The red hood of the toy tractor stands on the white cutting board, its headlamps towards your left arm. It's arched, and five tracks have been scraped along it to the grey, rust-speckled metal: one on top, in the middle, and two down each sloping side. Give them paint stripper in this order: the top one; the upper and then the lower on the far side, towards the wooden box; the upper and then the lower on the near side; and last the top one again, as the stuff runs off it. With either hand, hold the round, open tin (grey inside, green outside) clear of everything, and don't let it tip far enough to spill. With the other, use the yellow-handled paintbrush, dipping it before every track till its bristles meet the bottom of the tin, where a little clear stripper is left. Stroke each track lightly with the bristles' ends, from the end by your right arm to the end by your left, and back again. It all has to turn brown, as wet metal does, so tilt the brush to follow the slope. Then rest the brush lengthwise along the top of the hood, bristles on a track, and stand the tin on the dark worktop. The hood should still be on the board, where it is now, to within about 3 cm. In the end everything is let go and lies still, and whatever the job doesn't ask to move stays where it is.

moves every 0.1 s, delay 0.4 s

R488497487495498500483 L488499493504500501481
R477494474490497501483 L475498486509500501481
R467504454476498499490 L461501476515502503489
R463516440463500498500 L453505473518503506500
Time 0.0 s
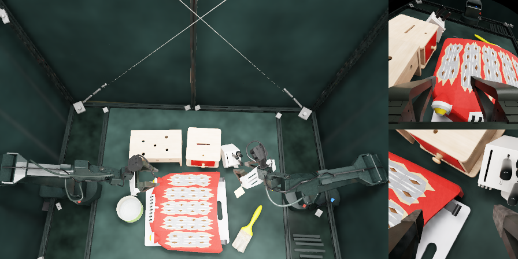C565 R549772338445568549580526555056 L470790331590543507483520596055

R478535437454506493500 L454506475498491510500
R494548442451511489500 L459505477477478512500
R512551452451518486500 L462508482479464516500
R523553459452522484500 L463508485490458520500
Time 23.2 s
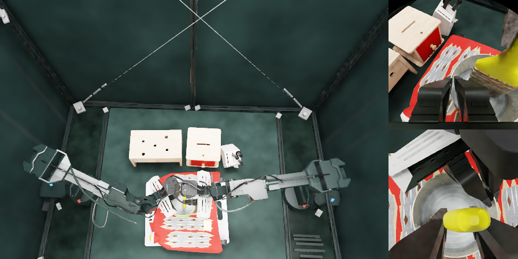C565 R496764307429571503502498600018 L492787318563567539449498586004

R502499499
hold
hold
hold
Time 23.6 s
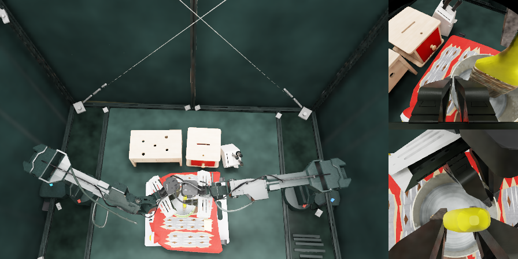C565 R496763307429570502502498600018 L492787318564566539449498586004

hold
R498475500500500503490
R497450500499500505490
R496430501500501506490
R497426505500501505490
R510436507500501503490
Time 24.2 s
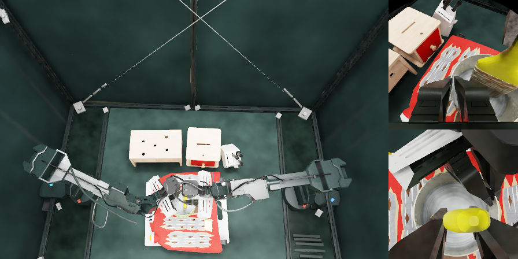C565 R497763307429571502502499600018 L492787318564566540449498586004

R521447509499501503490
R537476516496502502490 L488499497500501500497
R549499521494502501490 L477498493500502499497
R543523534492502501490 L457501494
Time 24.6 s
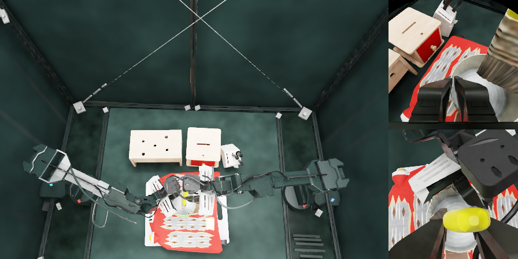C565 R497744306427568501501500600018 L492787318564566540449498586004

R531540542491502500490 L444505495
R518549548490502501490 L437507497501502502497
R512552549490503501490 L436508500502501503497
R508554539492502500490 L435508500502501503497
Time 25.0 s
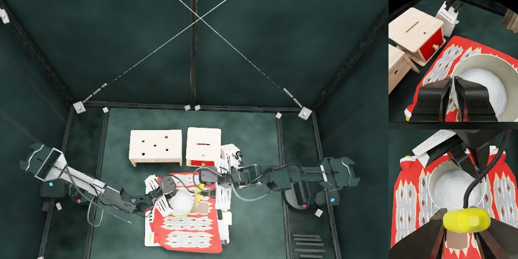C565 R513740310427569495500507600018 L486785318565565539449500586004

R507555530494502499490 L435509501503501503497
R504547514496501498490 L440509501503501503497
R502539505 L445509502503500503497
R500522502 L457508503502500503497
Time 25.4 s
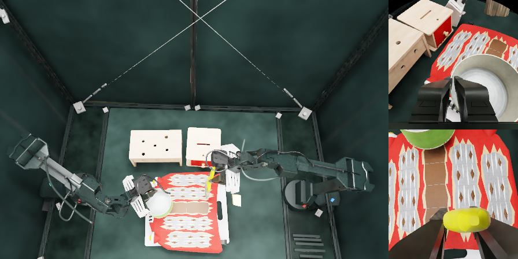C565 R519756324427568489501516599018 L467784317566565538449500586004

R498508502 L467507503503500503497
R497500501 L482507502503500502497
R498499502 L491507500504501502497
R498499502 L497506500504501502497
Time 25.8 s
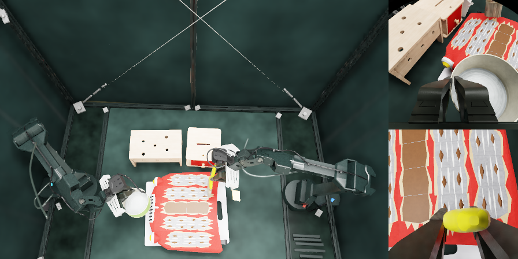C565 R521773328429569486502521598018 L445784318566565538449501586004

R498499502 L499507500504500502497
R498499502 L499507499504501502497
R499499502 L499507499504501502497
R498499502 L499505499503501502497
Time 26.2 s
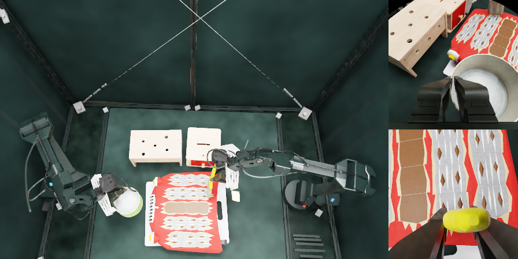C565 R521773328429569487502521598018 L440784318566565538449502586004

R499500501 L500503500
R499499501
hold
hold
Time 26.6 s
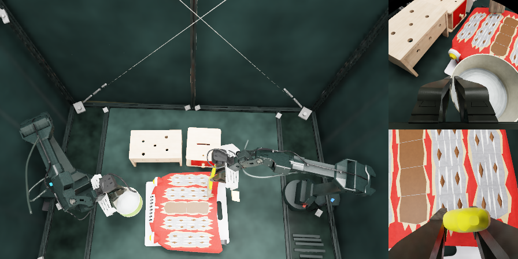C565 R521773328429569487502521598018 L440785318565565539449499586004

hold
hold
R499501500
R499503499
